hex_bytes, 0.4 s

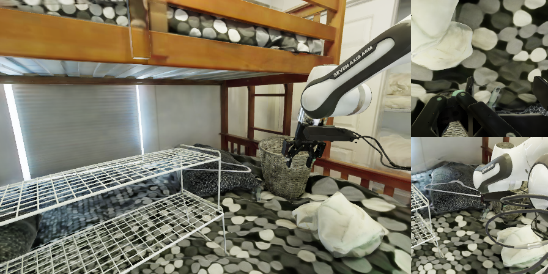R 334 265 696, -8 98 20, -100 -6 -7, 72. Camera 545, 0 21 98, 100 2 0

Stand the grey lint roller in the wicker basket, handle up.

6CA87A9E285C73D8834A4
